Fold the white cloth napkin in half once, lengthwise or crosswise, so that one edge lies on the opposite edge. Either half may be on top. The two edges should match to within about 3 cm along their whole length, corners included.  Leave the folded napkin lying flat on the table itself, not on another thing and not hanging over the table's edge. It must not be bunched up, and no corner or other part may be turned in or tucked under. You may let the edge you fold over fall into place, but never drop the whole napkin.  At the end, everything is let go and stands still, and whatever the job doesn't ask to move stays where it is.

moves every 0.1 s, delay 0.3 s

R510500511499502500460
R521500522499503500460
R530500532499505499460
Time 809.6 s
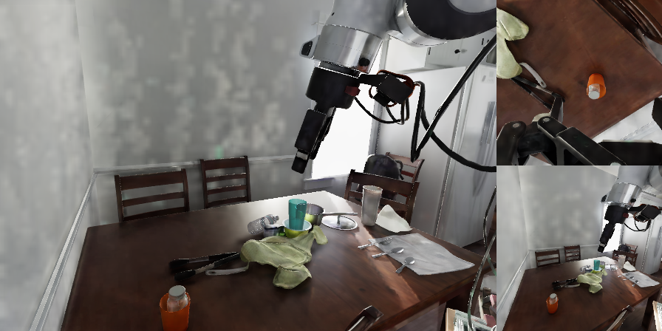C513 R525531361479596520458510410088e653479311

R528500527500504499465
R532499528500504499475
R535500528500504499485
R540500533500504498495
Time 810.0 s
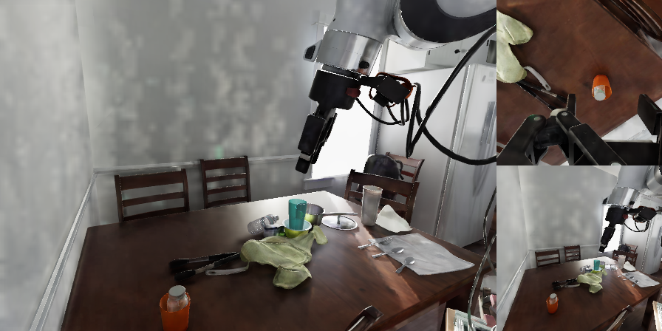C513 R528531367480596519455508411059e654479311

R533500525500503499500
R534500526500503499500
R536501527500503498500
R540501531499504498500
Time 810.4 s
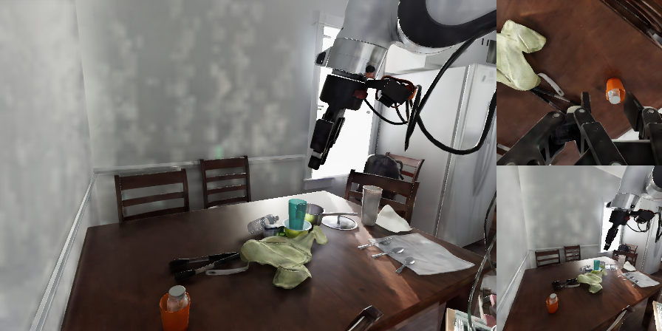C513 R536531376481596519450507413039e656481310

R533501524499503498500
R534501525499503499500
R535502526500503498500
R540503530500504498500
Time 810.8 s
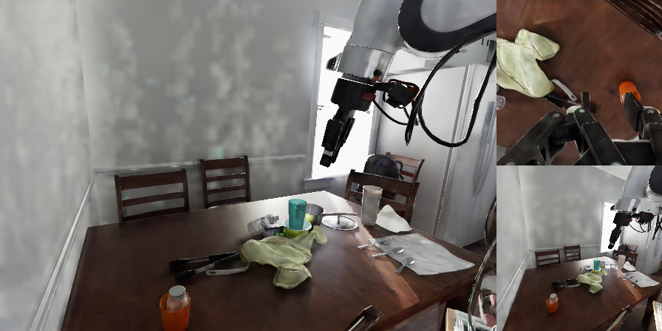C513 R545532384482597518447506416039e658482309

R533502523500503498500
R534502523499503499500
R535503524499503498500
R540503528499504498500
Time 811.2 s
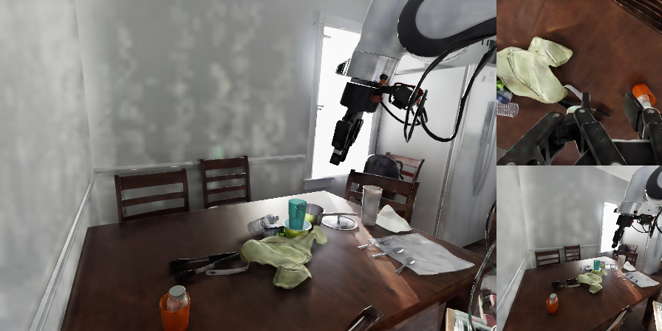C513 R553532392483597518443505418039e659483308

R533502522499503498500
R533503522499503499500
R535504523499503498500
R539505528499504498500
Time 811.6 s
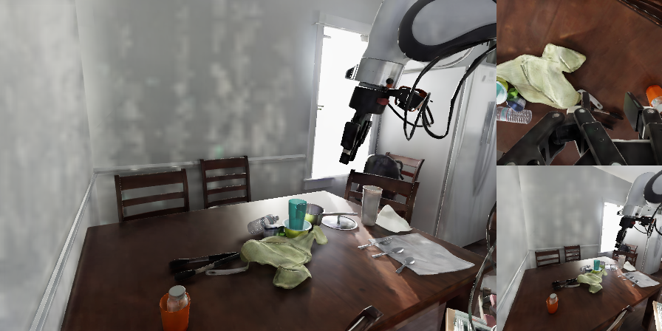C513 R561533400485597517439504421039e659483307

R532504521499503498500
R533504522499503498500
R534505524499503498500
R538506529498504498500
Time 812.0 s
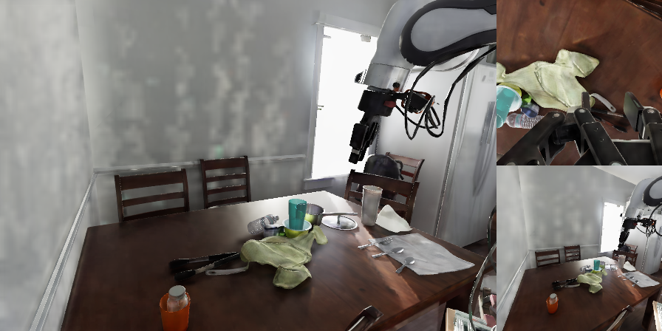C513 R570535408486598517436504424039e659483307

R530505523498503498500
R531504525499503498500
R532503528499503498500
R536503533499504498500
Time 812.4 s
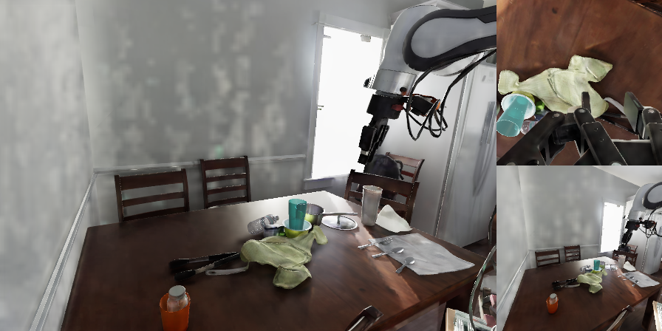C513 R579537414487598516432503426039e658483307

R529501528500503498500
R530502529500503498500
R531502531500504498500
R536504534499504498500
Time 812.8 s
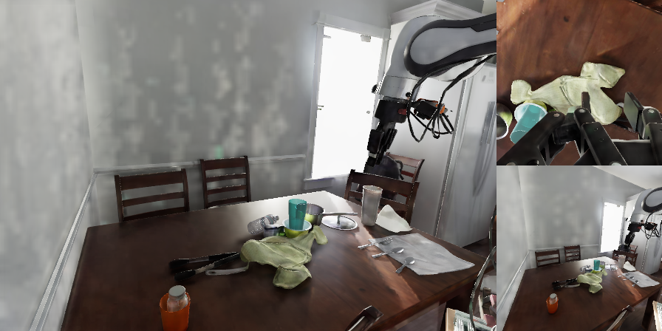C513 R588539421488598514429502429039e657482308

R529502528499503499500
R531503529499503498500
R533504530500504498500
R538505534500504498500
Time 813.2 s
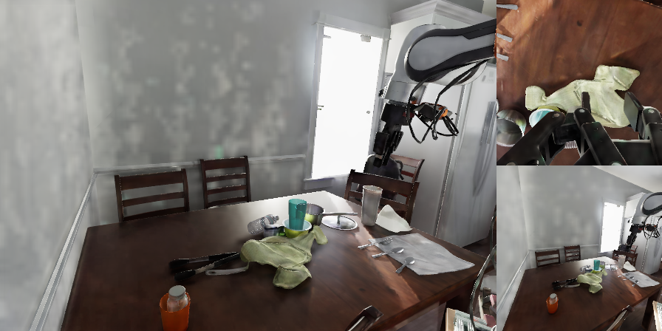C513 R597541428489599513426501433039e655480310

R531503527500503498500
R532504528499503498500
R534505529499504498500
R539506533499504498500
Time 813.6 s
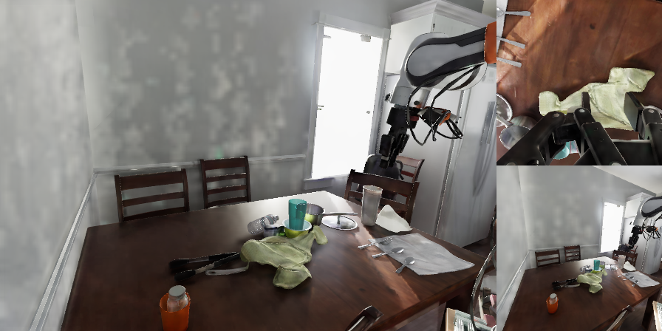C513 R606543435490599513423501436039e653478313

R532504527499503498500
R534505528499503497500
R535506529499504497500
R540508532499504497500
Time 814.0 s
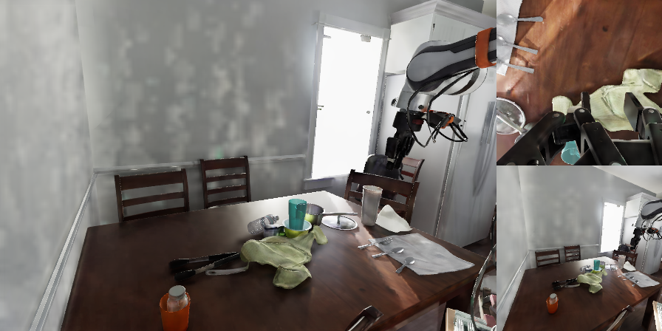C513 R615546442491599511420499440039e650476317

R533506526500503498500
R534506526499503498500
R534507527499504498500
R538508530499504498500
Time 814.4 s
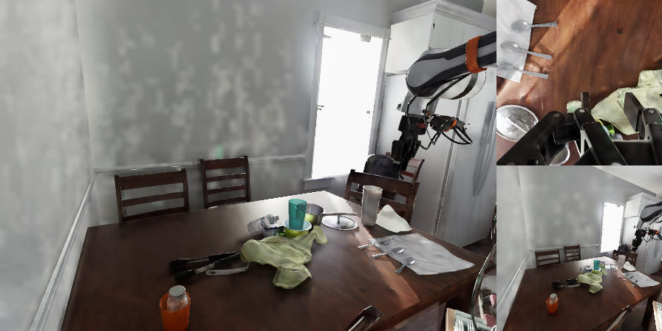C513 R624549448492599510417500443039e648474323

R530506525499503499500
R531507526499503499500
R532508527499504500500
R537510530499505500500
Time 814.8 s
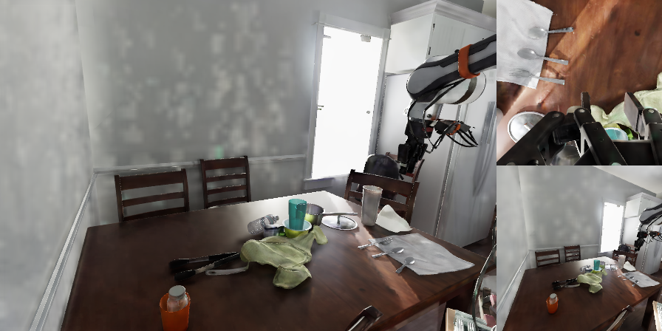C513 R634552454495599509415500447039e645473328

R529507525499503499500
R530508526499503499500
R531508528499503499500
R536510530499504499500
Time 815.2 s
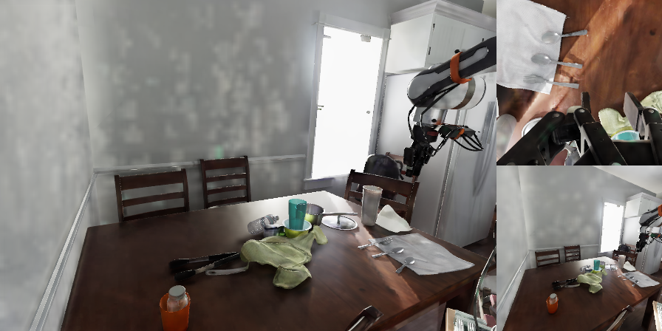C513 R643556460495600508413500451039e641471335

R530508526499503498500
R532509526499503498500
R533510528499504498500
R538512530499504498500
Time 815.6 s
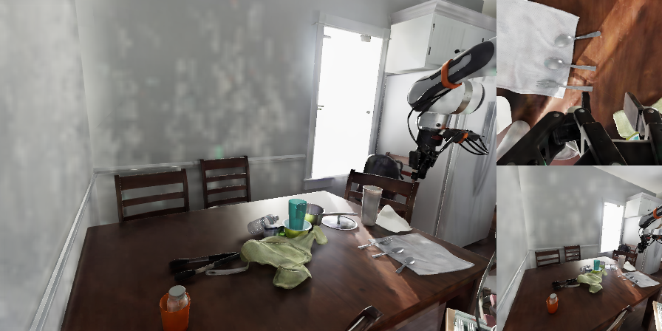C513 R652560465495600507411499455039e636471344

R533509525499503497500
R535511525498503497500
R537512526498504497500
R542514527498504498500
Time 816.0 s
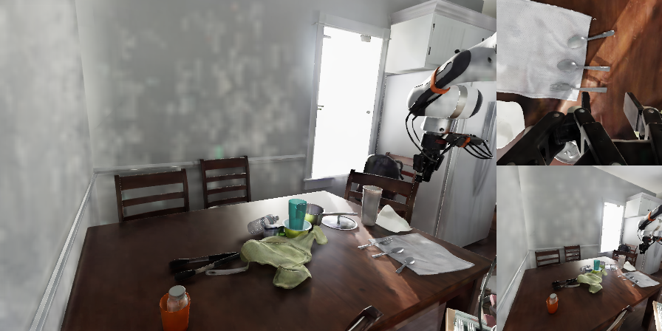C513 R661563471495600506409498459039e629472354

R535511521498503498500
R534512520497503498500
R533513522497503499500
R537515524497503500500
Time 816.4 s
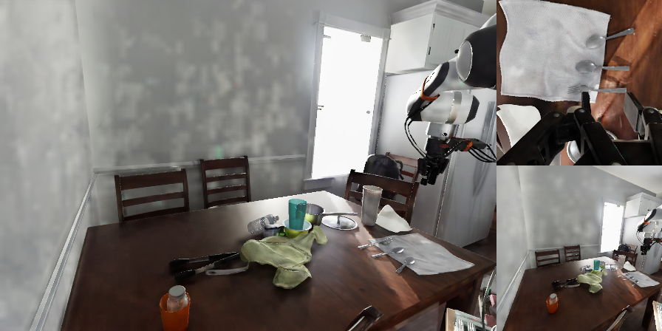C513 R671568476497600506407499464039e623476366

R530512520497502500500
R532514520497503500500
R532515522498503500500
R534515523498503500500
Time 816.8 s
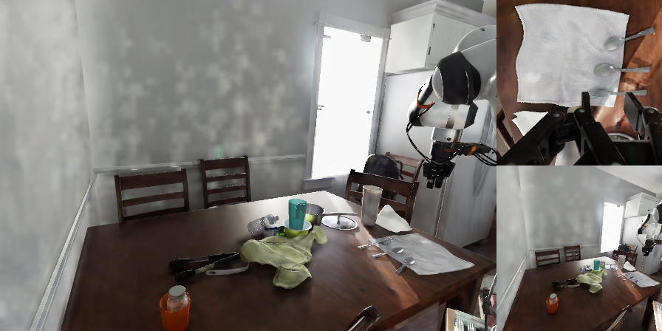C513 R681572481499600504405500468039e621481377

R529512520
R526512518498502501500
R522510517
R519508516499501501500
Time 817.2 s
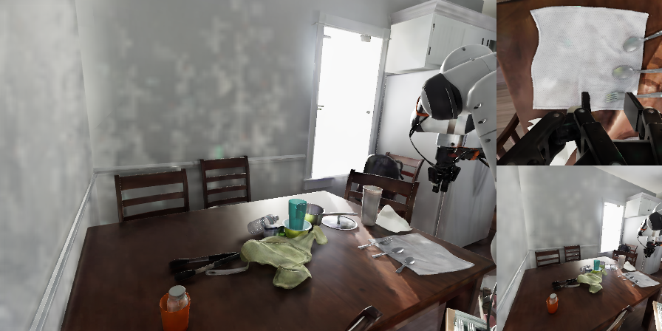C513 R690577485500600502404501473039e622488387

R517506514499501501500
R514505513
R510503512
R509502511500501502500
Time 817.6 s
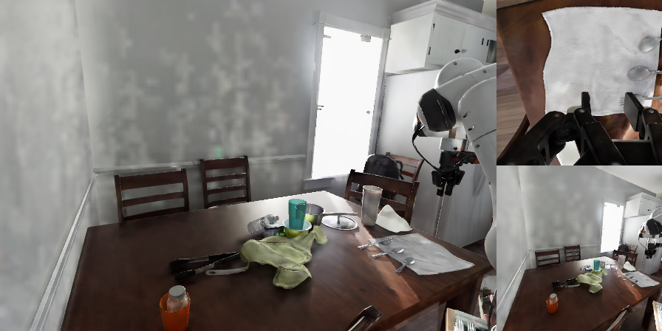C513 R697581488501600501403501475039e625494393

R508502510
R508502509
R507502509
R505501508
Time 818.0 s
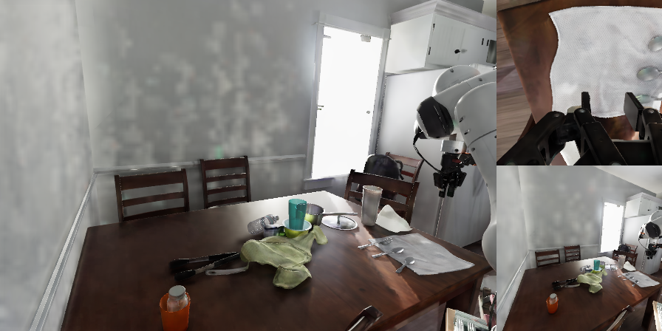C513 R701583490502600500403502477039e627497396

R502499507
R500498506
R499497506
R499497505
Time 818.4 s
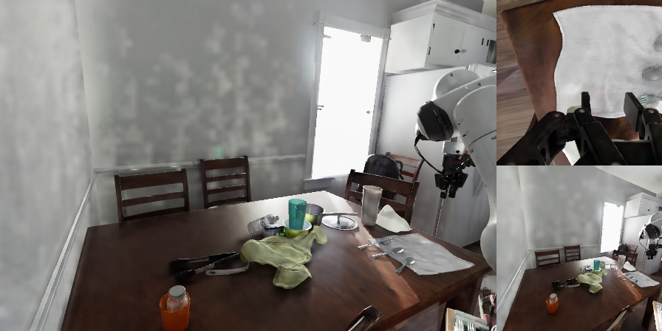C513 R703584491502600500403502477039e629499398

R499497505
R500498504
R500499503
hold
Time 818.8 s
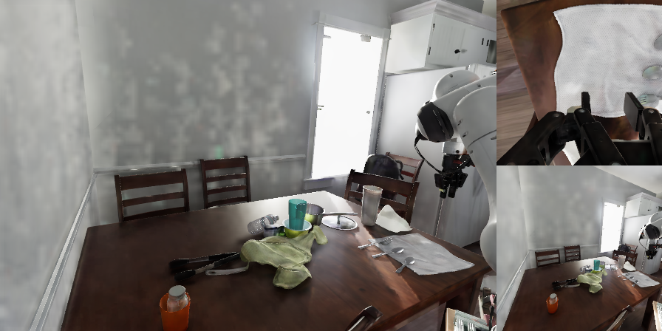C513 R703584492501600500403501477039e629499398

hold
hold
hold
hold
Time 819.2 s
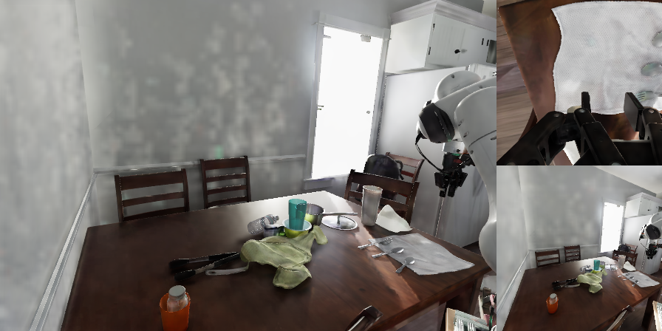C513 R703584493500600500403500477039e630500398

hold
R506513503500501499500
R513525508500501497500
R519535511500501496500
R523543515501501495500
R525545517501501495500
R524543518502500495500
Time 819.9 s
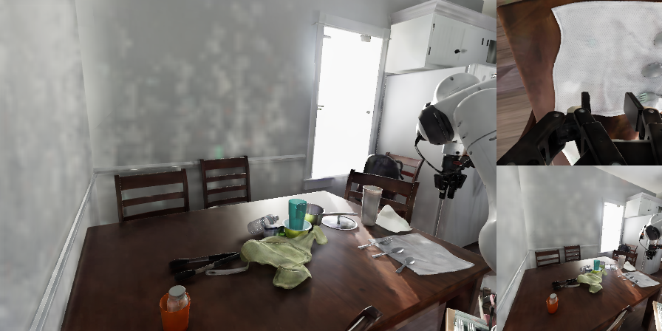C513 R704587493500600500403500477039e631502400

R524542518502500494500
R523542519502500494500
R522541518502500494500
R521542518502500494500
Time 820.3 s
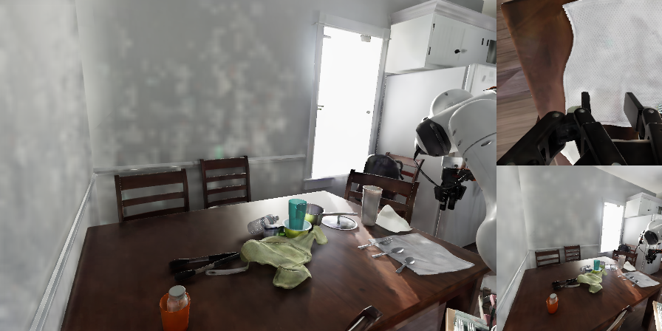C513 R709600496503600499402503478039e634509405

R521543517503501494500
R520542517503501494500
R518543516503501494500
R516542515502501494500
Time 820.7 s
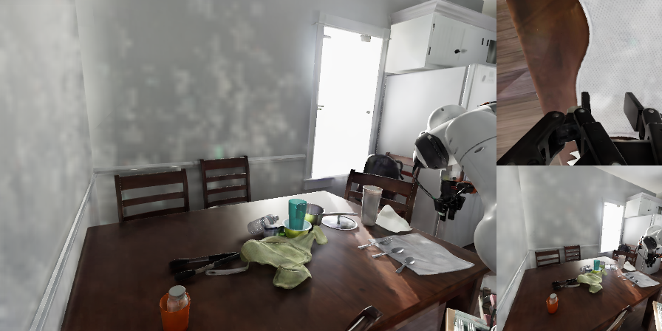C513 R715613499507600500403507478039e637518408

R515540515502502494500
R512529513502502495500
R510524512503502496500
R507520510503502496500
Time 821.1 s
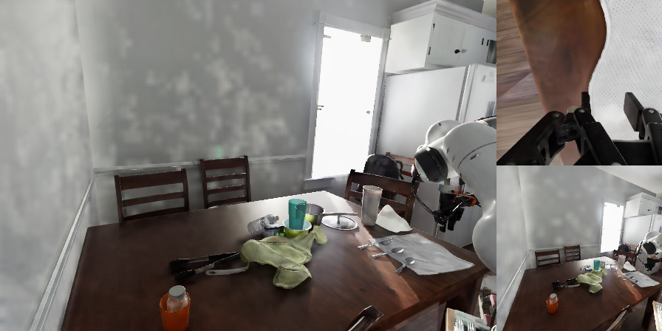C513 R719627502510599501403510477039e640527411

R506517509503502496500
R505516508503502496500
R504513508503501497500
R504511508502501497500
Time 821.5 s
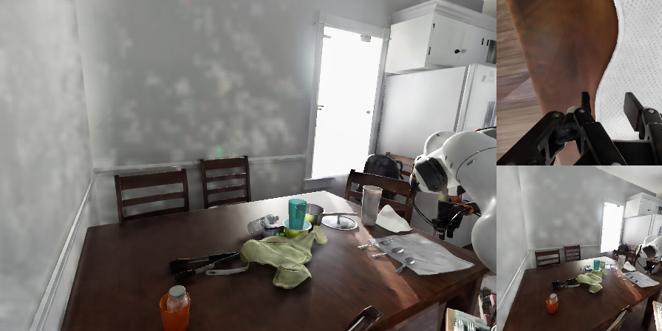C513 R721636503513599501403513478039e642533413

R505509507502502497500
R505508507502502497500
R505508507503502497500
R504508507503501497500
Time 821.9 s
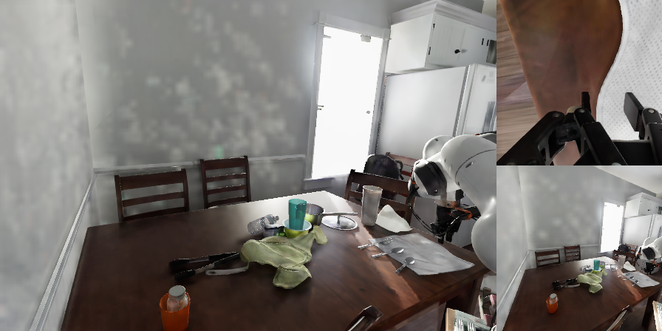C513 R721640504514599501404514478039e642536413

R504505506502501497500
R503502506502501498500
R503499506502502498500
R503498506502502498500
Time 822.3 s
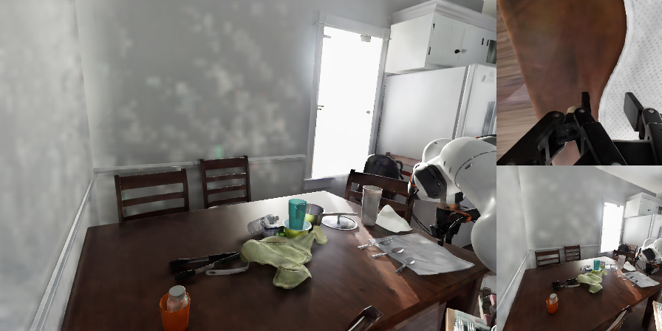C513 R721643504515599502404515478039e643538413

R503498505502502498500
R503499505502501498500
R502499504
R502500503
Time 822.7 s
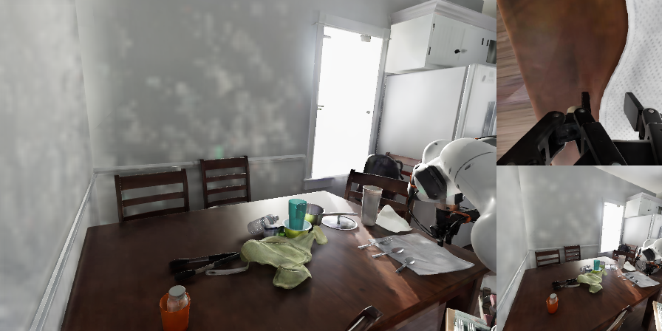C513 R721643504515599502404515478039e643539414

hold
hold
hold
hold
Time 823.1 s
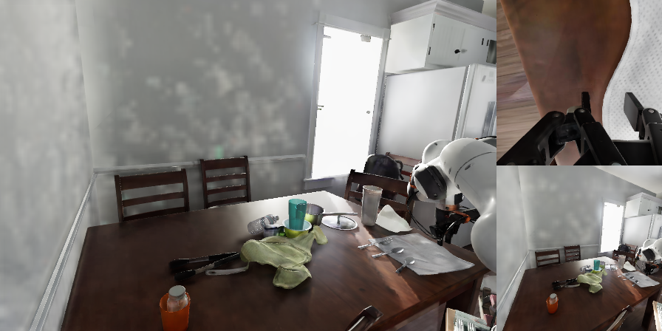C513 R722643506516599503404517479039e643539414

hold
R500503499
R500505499
R500508500
R501510500
R501510501
R502510501
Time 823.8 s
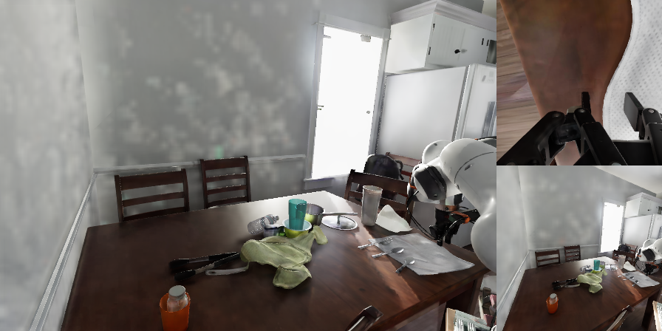C513 R722644506517599504404517479039e643539414

R502509501
R500500500
R500500500
hold
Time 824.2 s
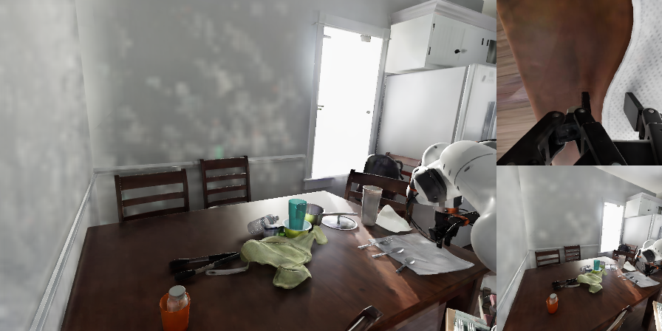C513 R722646506517599504404517479039e643541414

hold
R501499499500500500460
R503498500500500500460
R502498499500500500463
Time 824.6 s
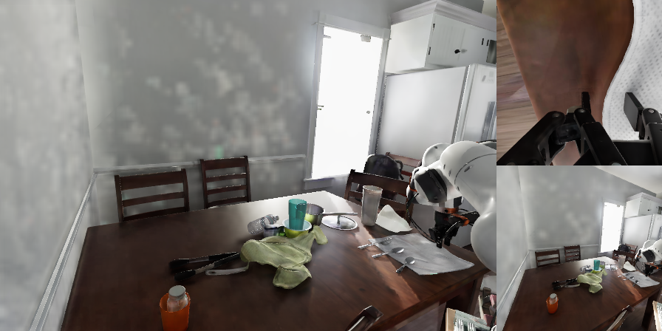C513 R722646506517599504404517479039e644541414

R502499499500500500474
R501499499500500500484
R500499500500500500491
R500499500500500500491
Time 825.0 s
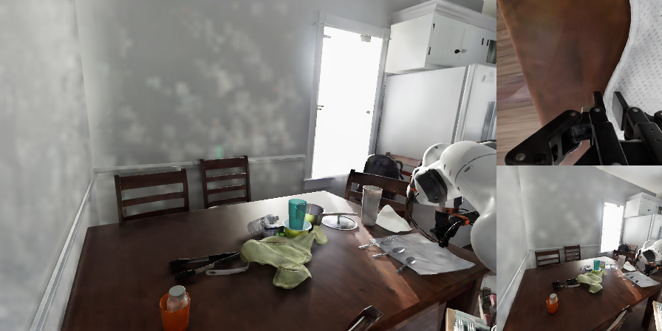C513 R722646506517598504404517479012e644541414

R494478498499500500491
R487457497
R474437494
R462424488
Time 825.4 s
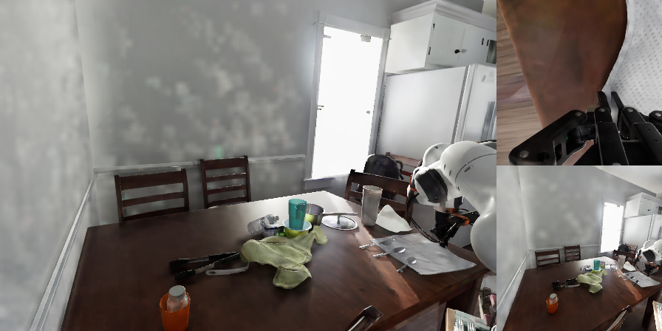C513 R723646506517598504404518479008e644540414

R464441483498501503491
R455446476497502505491
R450450471496502505491
R443448468496502505491
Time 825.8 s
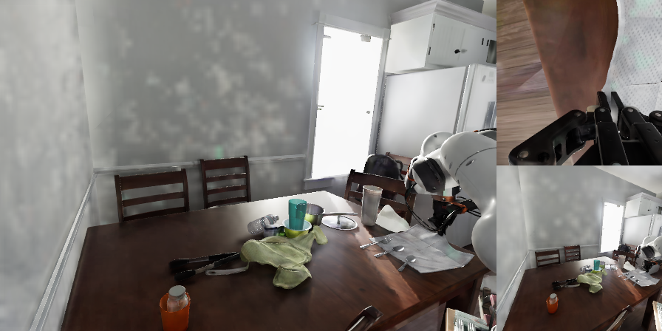C513 R719631510520598506405520478008e640532413

R436444467496501506491
R449458470497501506491
R449459469497502506491
R449459467497502506491
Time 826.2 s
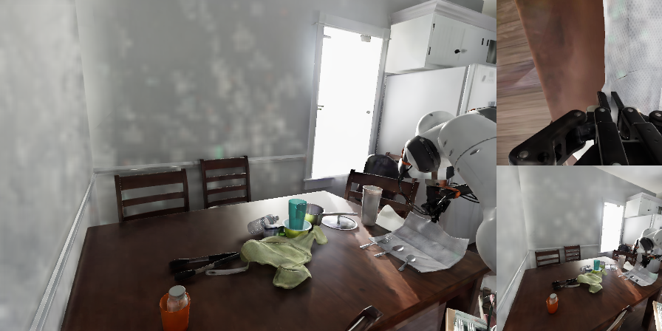C513 R707616508518598505404519478008e631518409

R446456467497502506491
R441453468497501507491
R446455470497501506491
R453459471498501505491
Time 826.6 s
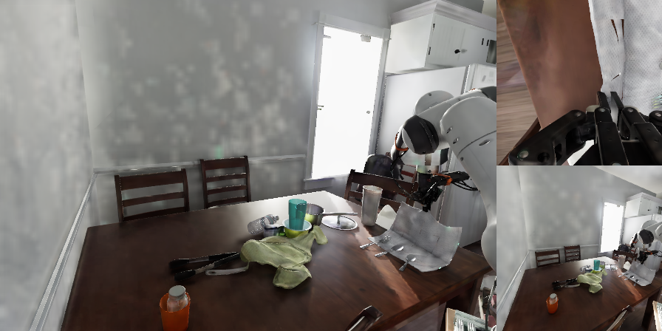C513 R694603505515599504404516478008e624506403

R470467474498502504491
R483473477498502504491
R504483481498502504491
R520491486498501503491
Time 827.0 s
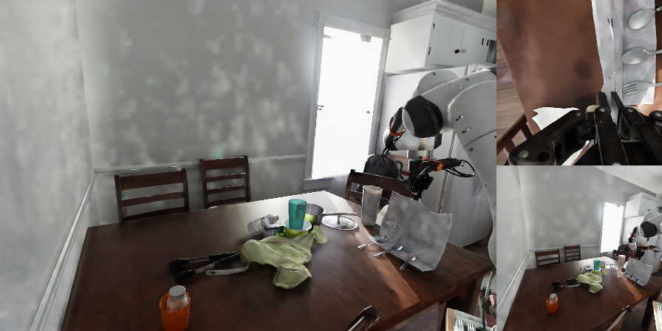C513 R680590502513599504403514478008e618497396

R531497490498501502491
R537499495498500501491
R539501501498499500491
R538503505498498499491
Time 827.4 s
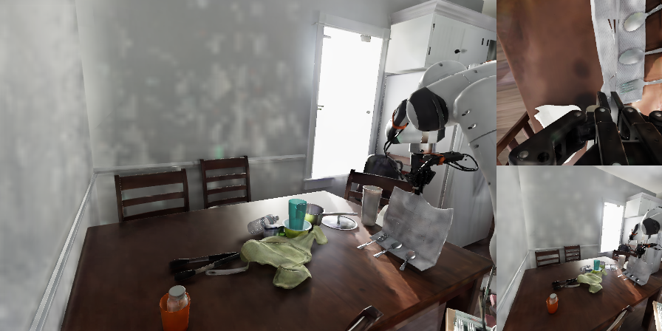C513 R681584500513599504403513480008e619494393

R534504507
R529505507498498500491
R523504507
R513503505
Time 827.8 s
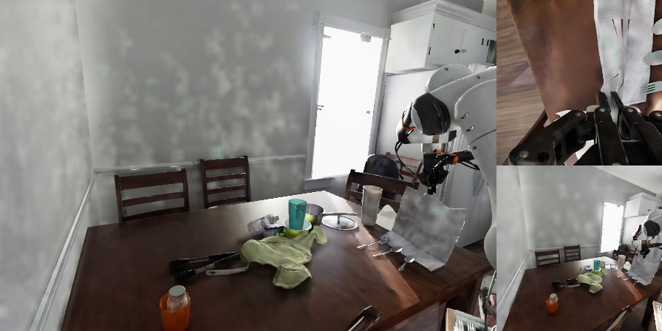C513 R694583500515599504403516481008e624496396

R509502505499498502491
R507502504
R506502503500498503491
R505502502500498503491
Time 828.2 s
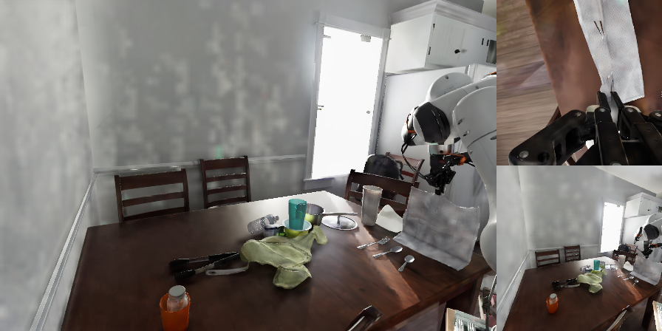C513 R703584502518598503404518481008e628501399

R505502502500498503491
R504502502499498503491
R504502502499499503491
R503503502499499503491
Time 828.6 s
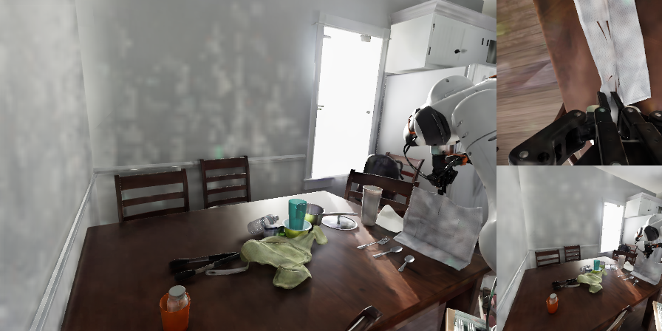C513 R707584503519598503404519481008e629502400

R500503501499498503491
R497502500500498503491
R495502500500498504491
R494501500500498504491
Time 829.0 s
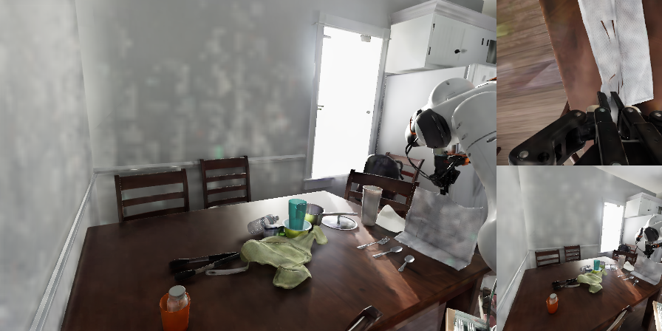C513 R709584503520598503404520481008e631504401

R494501500500498504491
R495501499499499503491
R497501499
hold
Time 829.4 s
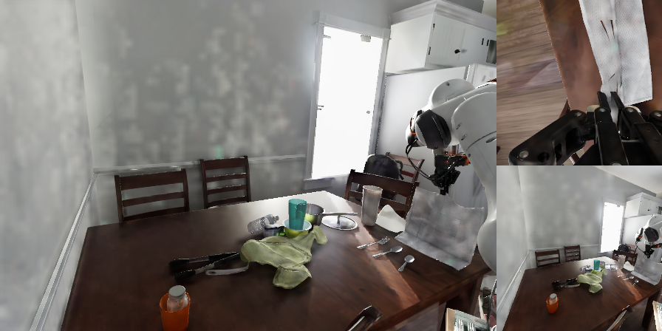C513 R709585504519598503404519480008e631504402

hold
hold
hold
hold
